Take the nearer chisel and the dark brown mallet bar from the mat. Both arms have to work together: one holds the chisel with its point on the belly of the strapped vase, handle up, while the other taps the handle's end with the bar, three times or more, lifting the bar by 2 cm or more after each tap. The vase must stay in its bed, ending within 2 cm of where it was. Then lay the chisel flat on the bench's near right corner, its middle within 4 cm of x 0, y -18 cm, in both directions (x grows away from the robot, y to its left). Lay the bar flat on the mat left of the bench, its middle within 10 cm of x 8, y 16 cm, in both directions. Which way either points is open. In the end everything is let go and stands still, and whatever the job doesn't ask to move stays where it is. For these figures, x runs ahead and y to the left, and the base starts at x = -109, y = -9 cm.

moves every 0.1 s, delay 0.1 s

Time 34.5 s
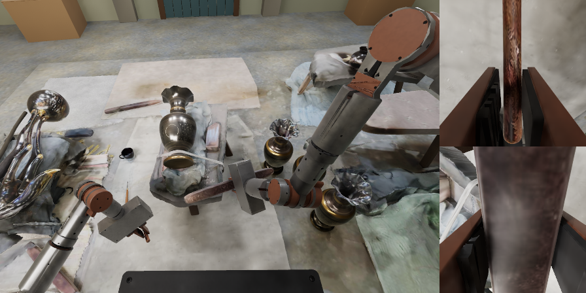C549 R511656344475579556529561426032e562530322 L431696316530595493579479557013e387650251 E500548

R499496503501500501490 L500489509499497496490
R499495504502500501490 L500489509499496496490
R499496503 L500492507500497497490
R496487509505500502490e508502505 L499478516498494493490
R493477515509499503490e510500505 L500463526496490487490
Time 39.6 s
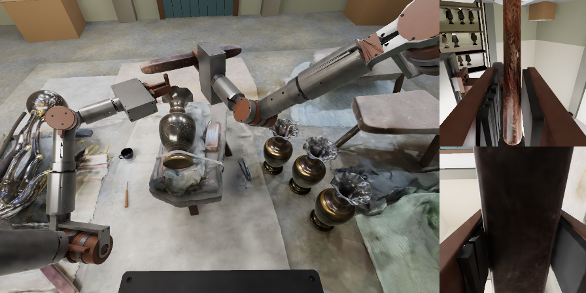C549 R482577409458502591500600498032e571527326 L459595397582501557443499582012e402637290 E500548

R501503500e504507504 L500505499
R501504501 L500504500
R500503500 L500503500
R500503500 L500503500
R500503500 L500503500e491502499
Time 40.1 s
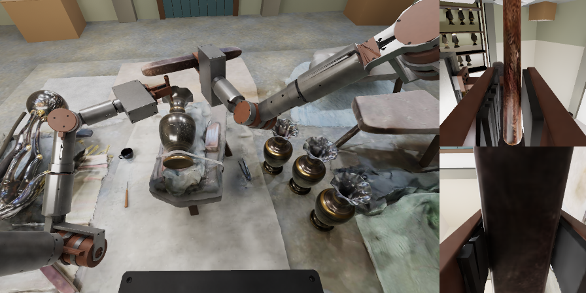C549 R482579409458502591500600498032e572529327 L459597397582501557443499582012e399638290 E500548

R500504500 L500503500e489502499
R501504500 L500505500
R501503500 L500504500
R500503500 L500503500
R500503500 L500503500
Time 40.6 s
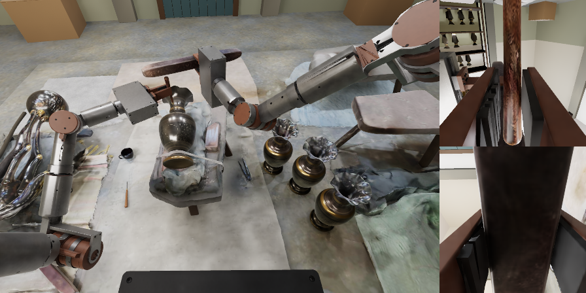C549 R482580409458502591500600498032e572530328 L459598397582501557443499582012e396638289 E500548

R500503500 L499504500
R500500500 L500500500
R500500500 L500500500
hold
hold
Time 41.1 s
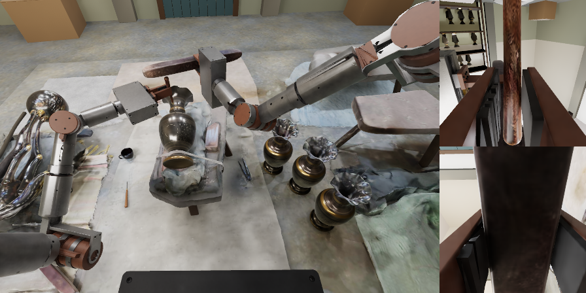C549 R483581409458502591500600498032e572530328 L459598397582500557443499582012e396638289 E500548

R500501500 L500502500
R500502500 L500503500
L500502500
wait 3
R500502500
R500503500
R500503500
R500503500
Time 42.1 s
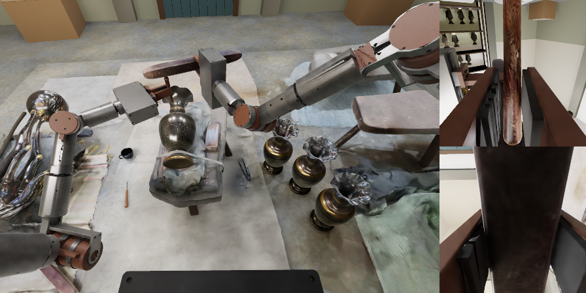C549 R483581409458502591500600498032e572531328 L459598397582500557443499582012e396638289 E500548

R500504500
R500504500
R500503500
R500503500
R500503500
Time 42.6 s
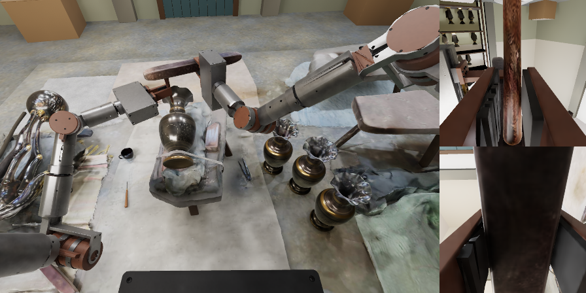C549 R483583409458502591500600498032e572532328 L459598397582500557443499582012e396638289 E500548

R500504500e504507503
R500503500e504507504
R500504500
R500503500
R500504500
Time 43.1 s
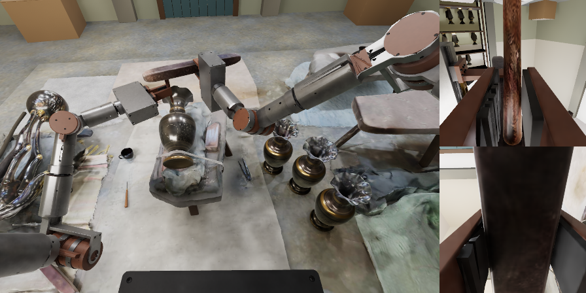C549 R482584409457501590499600498032e572534329 L459598397582500557443499582012e396638289 E500548

R500504500
R500503500
R500503500
R500504500
R500504500
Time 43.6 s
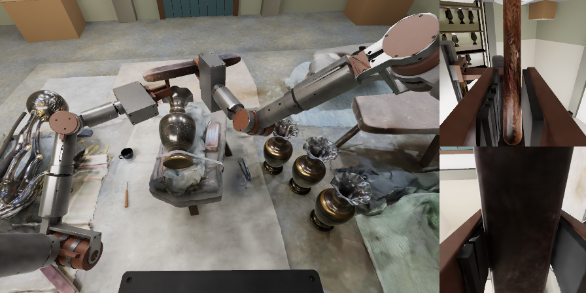C549 R482584409457500591498600499032e572534329 L459598397582500557443499582012e396638289 E500548

R500500500500500500490
R500500500
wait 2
R500479500
R500455500
R500468500
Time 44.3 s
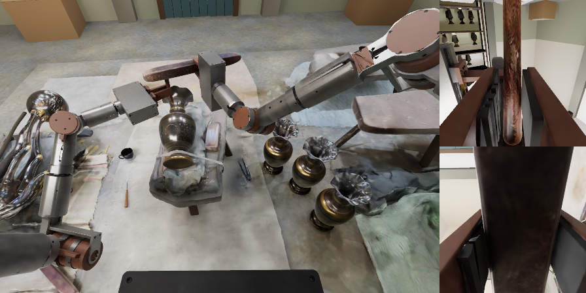C549 R482580409457502590500600497032e573533329 L459598397582500557443499582012e396638289 E500548

R500488501
R500506500
R500512500
R500514500
R500515500
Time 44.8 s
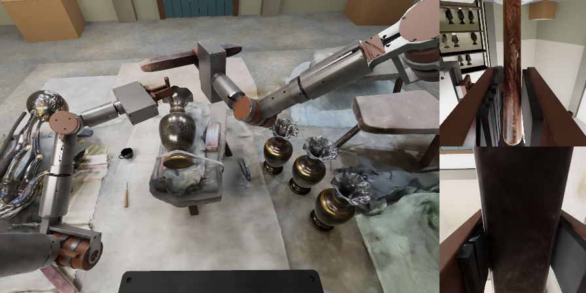C549 R482577409458501591499600498032e574529328 L459598397582500557443499582012e396638289 E500548

R500515500
R500515500
R500515500
R500515500
R500510500
